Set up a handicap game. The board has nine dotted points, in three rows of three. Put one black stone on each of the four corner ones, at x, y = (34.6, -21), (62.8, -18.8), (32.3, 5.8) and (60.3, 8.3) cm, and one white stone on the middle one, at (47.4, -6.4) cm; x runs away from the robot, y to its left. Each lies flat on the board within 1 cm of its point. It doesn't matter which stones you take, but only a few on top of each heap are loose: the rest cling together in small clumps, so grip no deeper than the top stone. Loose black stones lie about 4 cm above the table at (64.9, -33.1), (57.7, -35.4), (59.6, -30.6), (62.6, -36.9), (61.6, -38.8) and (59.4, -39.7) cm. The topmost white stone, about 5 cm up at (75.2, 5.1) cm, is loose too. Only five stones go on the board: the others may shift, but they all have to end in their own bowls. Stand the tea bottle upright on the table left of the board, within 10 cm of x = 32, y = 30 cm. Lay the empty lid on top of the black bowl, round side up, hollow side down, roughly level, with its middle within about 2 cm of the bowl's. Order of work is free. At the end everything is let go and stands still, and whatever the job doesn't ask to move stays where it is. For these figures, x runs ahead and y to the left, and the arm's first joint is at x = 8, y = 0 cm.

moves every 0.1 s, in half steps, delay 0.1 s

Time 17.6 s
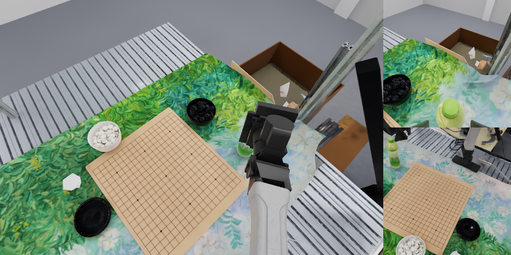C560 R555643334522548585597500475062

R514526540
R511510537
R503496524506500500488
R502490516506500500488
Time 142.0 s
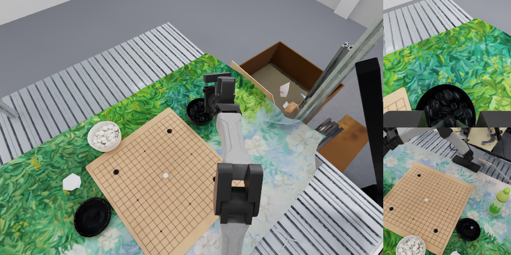C560 R516672379473560575596512525018

R459400467528490500500
R459402458526490500500
R457408453525488498500
R456416451525486498500
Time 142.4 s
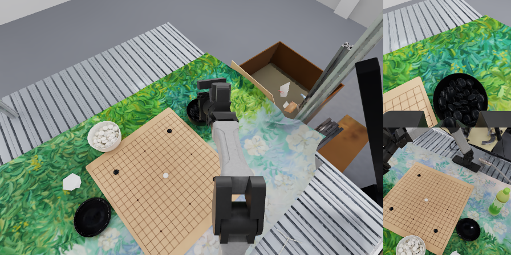C560 R511668368470560574595511529018

R459428447523486499500
R462442444522484500500
R462452442522482500500
R460456439521480498500
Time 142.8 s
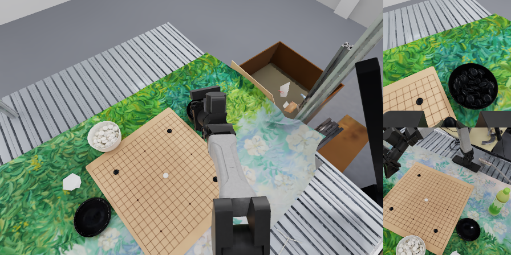C560 R506666356467561572594510534018

R465452467522482500500
R463450467522482502500
R463452463522482502500
R459464441518480501500
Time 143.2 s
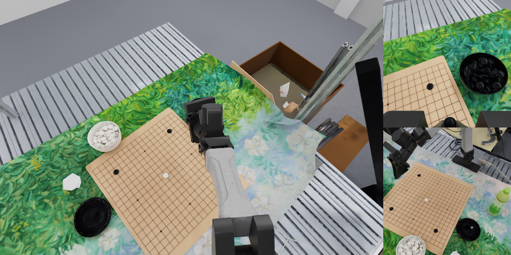C560 R503667345465562570592509539018

R462460459519482503500
R460458460520480503500
R462462455520480503500
R458468439518478501500
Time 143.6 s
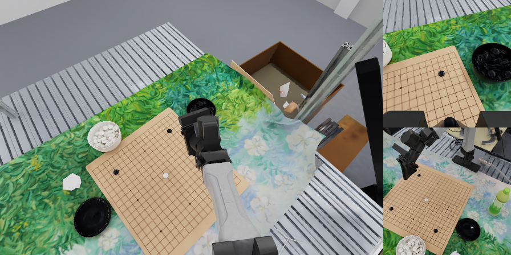C560 R499668334461564567589508545018

R462464459519482503500
R463464461519482503500
R463472452516482502500
R459478437516480502500
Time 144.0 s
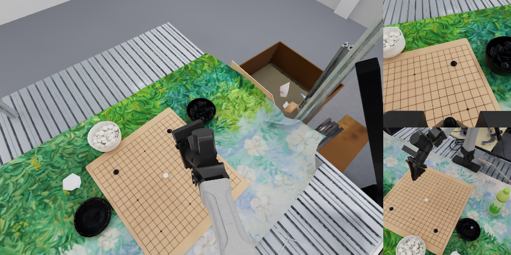C560 R495670324457564564586507551018

R464474454516482502500
R465474456516482502500
R466478453514484503500
R462486433512482502500
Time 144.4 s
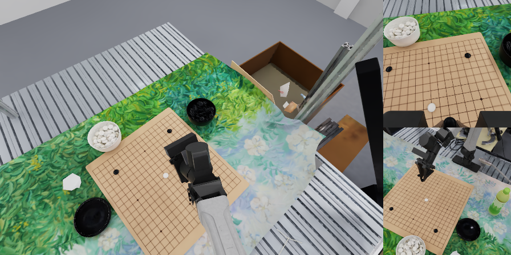C560 R491671313453565560582506557018

R470482452512486502500
R472484453511486500500
R473486448511486500500
R470494430508484499500
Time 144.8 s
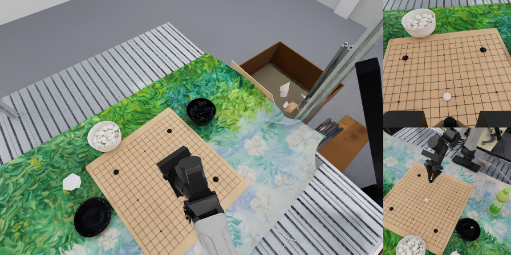C560 R487672302450565557577505563018

R475492448509488501500
R475492450507490501500
R474494446507490501500
R470498430507488501500
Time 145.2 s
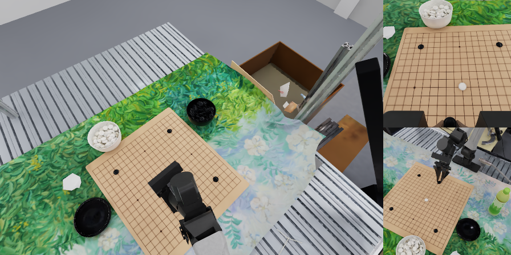C560 R483674291447567552572503569018

R475494448505492502500
R477500449503494503500
R475506448503494503500
R470514432503492503500
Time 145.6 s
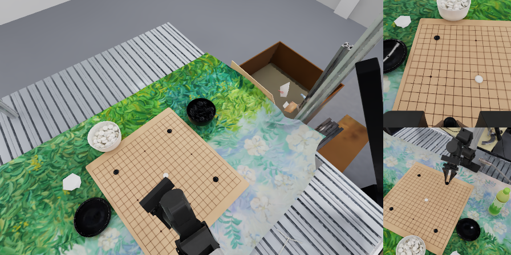C560 R479676280445568548566501575018

R476506451504494505500
R482516466505500507500
R482524477505502507500
R478530479506502509500
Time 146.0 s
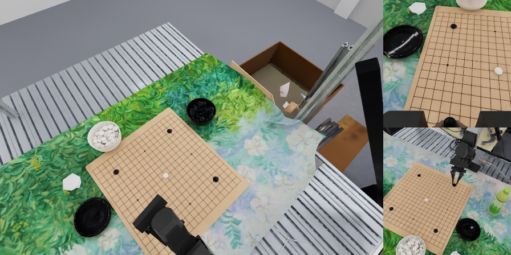C560 R477682270444571543562500579018

R473510492509502511500
R471498508511504517500
R469496515512504519500
R471496514511502517500
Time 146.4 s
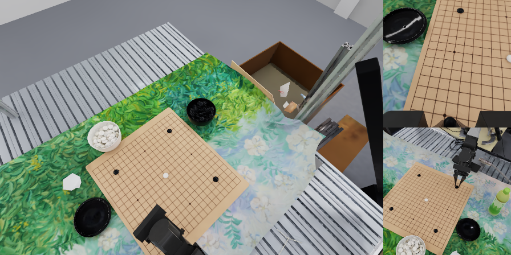C560 R478688265446573542561500579018

R472498511510502515500
R469492515511502517500
R469486515511502517500
R471486514509502516500
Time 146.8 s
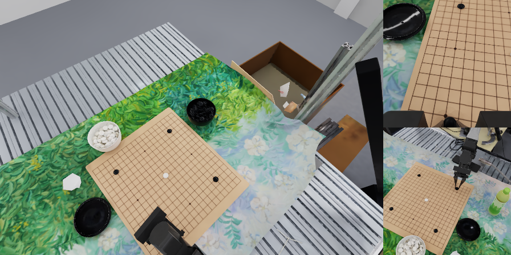C560 R478692264446573543561499579018

R471486514509500516500
R473488513509500516500
R475488512509500516500
R473484513509500516500
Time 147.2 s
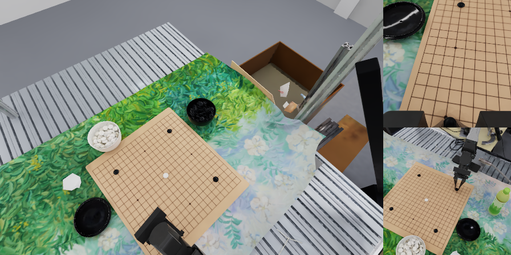C560 R477694264446573543562499579018

R473482513509500516500
R472480511509500516500
R474482511508500514500
R474482511508500514500
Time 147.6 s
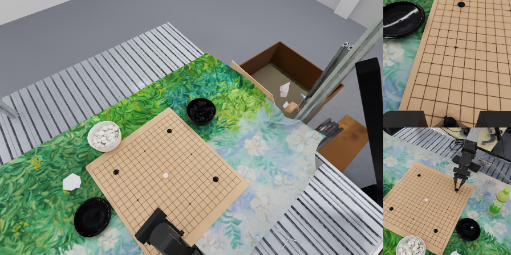C560 R477695264446572543561499579018

R475482512508500514500
R477480512508500514500
R477480512506500515500
R477480512506500515500
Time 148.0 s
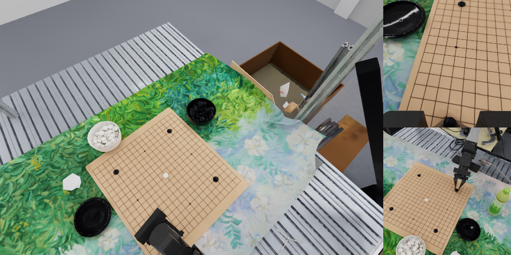C560 R477695264446572543561499579018

R476480510506500515500
R478482509505500513500
R483486507505500511500
R488490503503500507500
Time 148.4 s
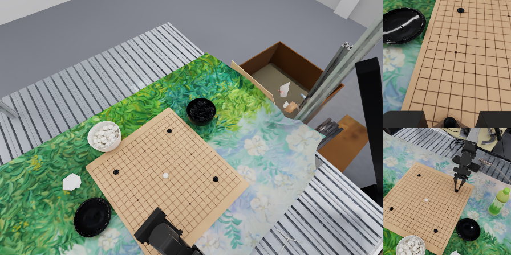C560 R475694266443569545562499578018

R494494500
R497496499
hold
hold
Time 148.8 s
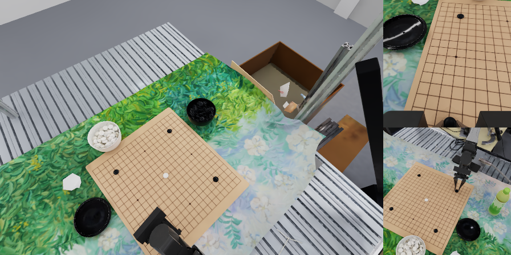C560 R474692266442567546562500578018

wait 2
R503510497498500496500
R507516495495500493500
R508520493494500491500
R510524494494500490500
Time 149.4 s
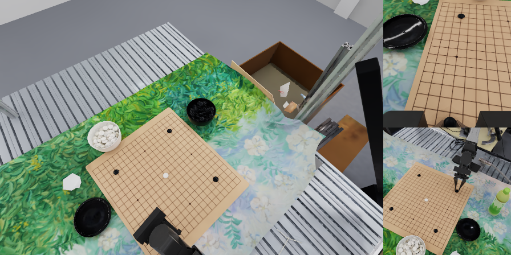C560 R474693266442568546562500578018

R509520494494500491500
R509518494495500493500
R506512498496500495514
R506510498498500496510
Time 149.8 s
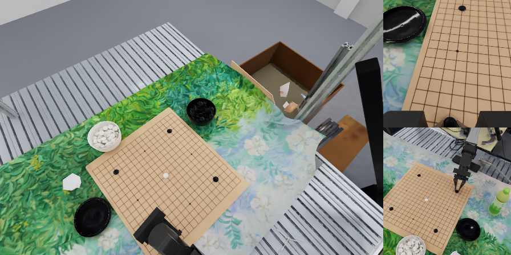C560 R475695265444570544562500579021

R504508498
R504506498
R503506501
R504506498
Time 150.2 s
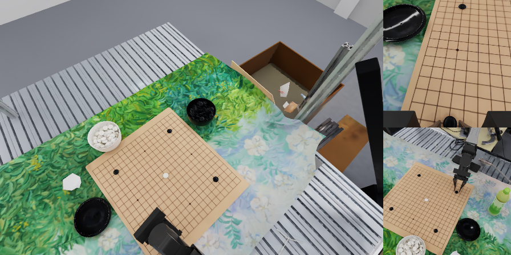C560 R475696265444571544562500579027

R502506499
R503502501
R501494502
R500484500
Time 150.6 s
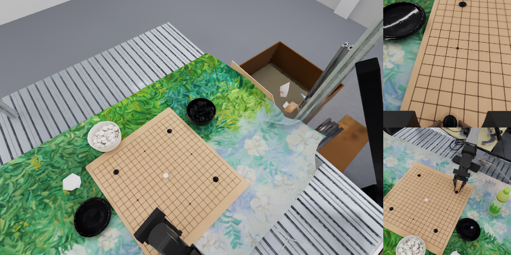C560 R475696265445571543562500579027

R501468502
R501454502503500501500
R495434504502500506500
R495422504502502506500
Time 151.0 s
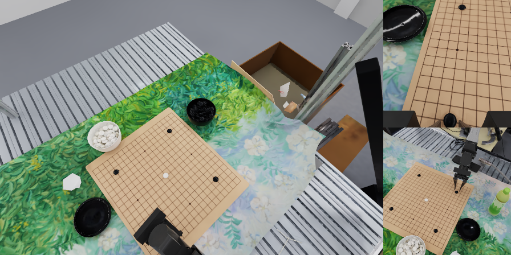C560 R475693265444570544562500579027

R486422502493510514500
R477428496482520520500
R469452493474526526500
R465468493469530530500
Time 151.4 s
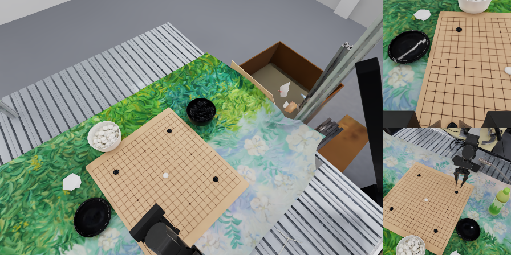C560 R472681266440565547566506575027

R460480492466530533500
R451482496466530538500
R442476502467530541500
R437474504469530545500
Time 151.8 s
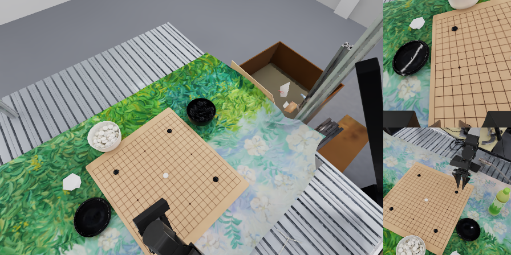C560 R468681265439565545574526562027

R438474506469530545500
R439476503469530545500
R441480502468528543500
R444486499465528542500
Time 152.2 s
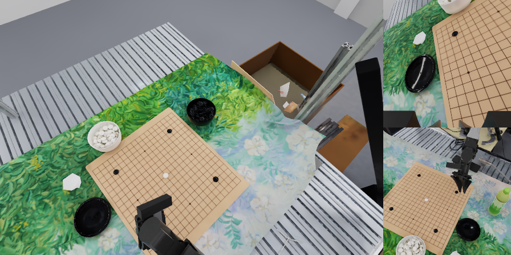C560 R460680265435560546576548544027

R444488501465528542500
R444486501463528543500
R442486500463526543500
R441484502463526543500
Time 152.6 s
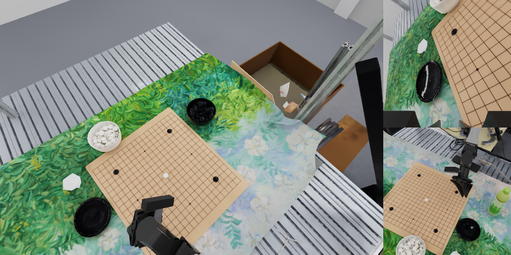C560 R453681265431557545571566524027

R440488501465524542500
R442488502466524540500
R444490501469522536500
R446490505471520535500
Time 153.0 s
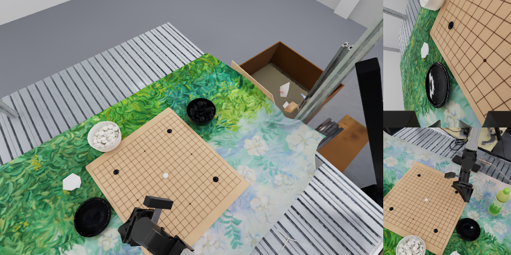C560 R445684264428554544561579503027

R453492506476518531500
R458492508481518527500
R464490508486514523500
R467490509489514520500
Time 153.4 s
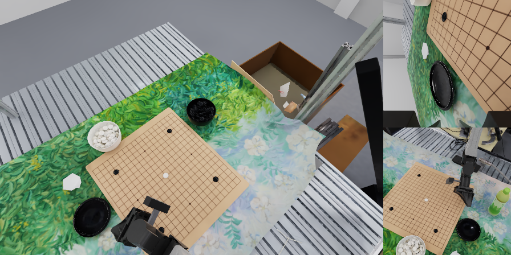C560 R439686263425552542552585488027

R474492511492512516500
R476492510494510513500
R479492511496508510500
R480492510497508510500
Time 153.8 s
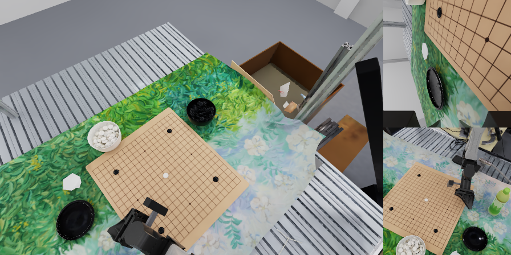C560 R436688263424550542547586481027

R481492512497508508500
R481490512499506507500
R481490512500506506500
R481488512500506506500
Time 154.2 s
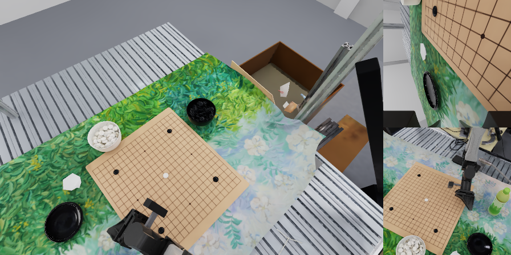C560 R436689263425550542546586478027

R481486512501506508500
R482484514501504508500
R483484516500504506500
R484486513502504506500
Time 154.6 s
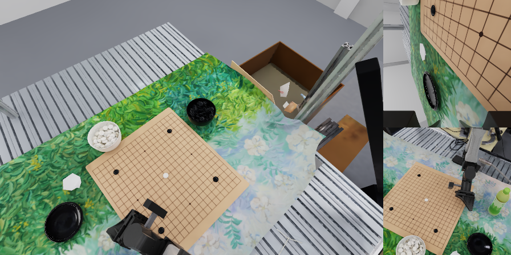C560 R435689263425550542545587477027

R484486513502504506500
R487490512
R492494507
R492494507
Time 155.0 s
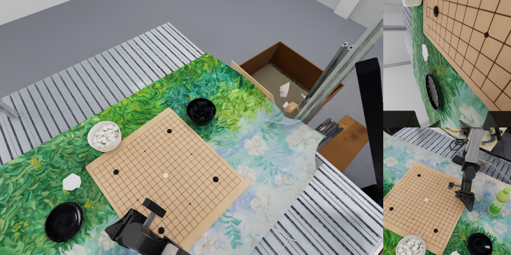C560 R434688264424549543543587477027

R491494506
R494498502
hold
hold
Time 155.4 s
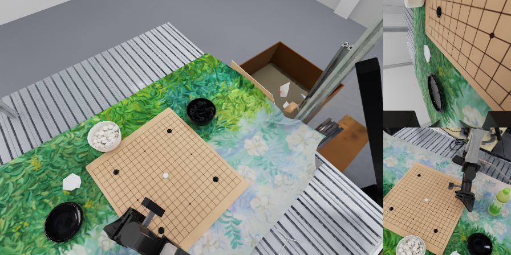C560 R433688264424548544542588477027

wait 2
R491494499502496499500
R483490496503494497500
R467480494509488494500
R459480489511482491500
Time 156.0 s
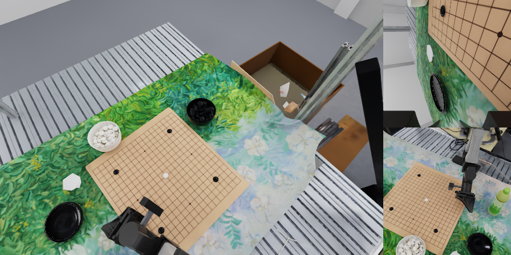C560 R430686265423546544541589478027

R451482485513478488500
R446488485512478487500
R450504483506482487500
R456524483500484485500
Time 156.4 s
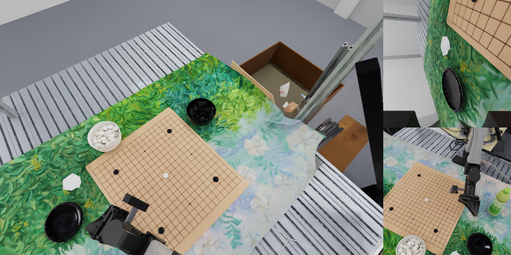C560 R420679265419542541541590488027

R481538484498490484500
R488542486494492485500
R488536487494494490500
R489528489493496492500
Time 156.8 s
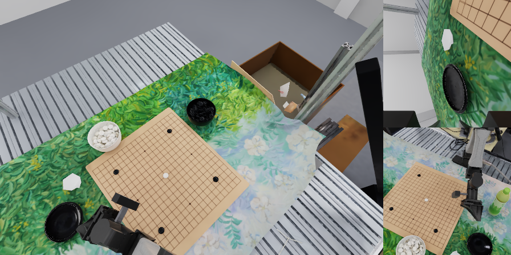C560 R414681264419545538544589489027

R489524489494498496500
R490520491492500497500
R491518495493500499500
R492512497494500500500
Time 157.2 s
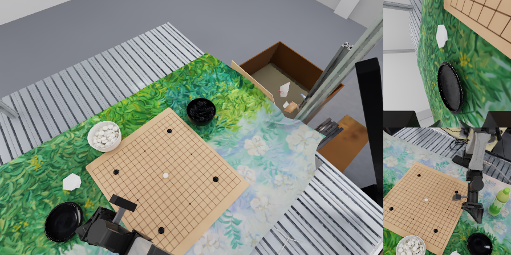C560 R412685262420547537546588487027

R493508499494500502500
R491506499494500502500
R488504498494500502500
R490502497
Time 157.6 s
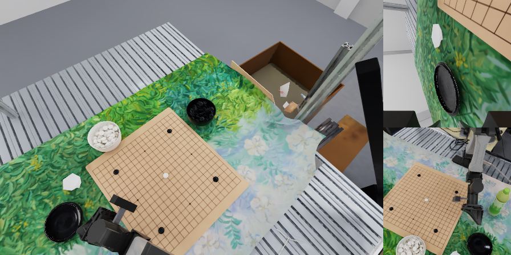C560 R412687263420548536546587484027

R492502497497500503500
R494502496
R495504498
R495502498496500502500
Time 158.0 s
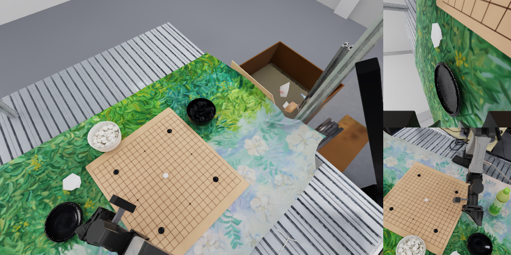C560 R410687262420548536545588483027

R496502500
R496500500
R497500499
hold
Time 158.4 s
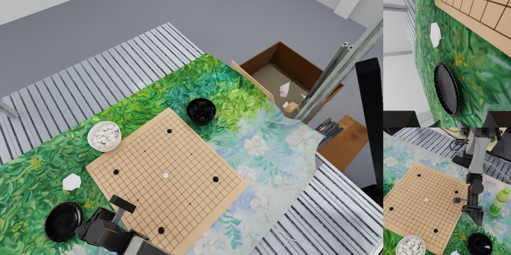C560 R410688262420548536544588482027

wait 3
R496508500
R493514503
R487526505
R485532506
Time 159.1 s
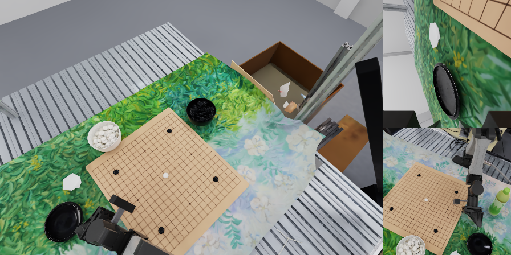C560 R409689263420548536545588481027

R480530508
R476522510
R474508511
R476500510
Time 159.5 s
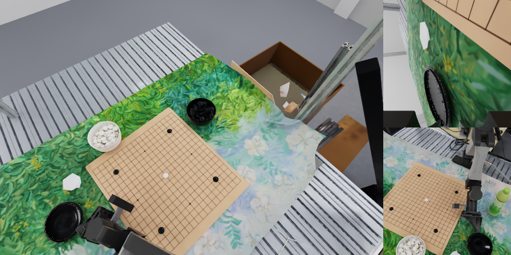C560 R406695264421549536545587481027

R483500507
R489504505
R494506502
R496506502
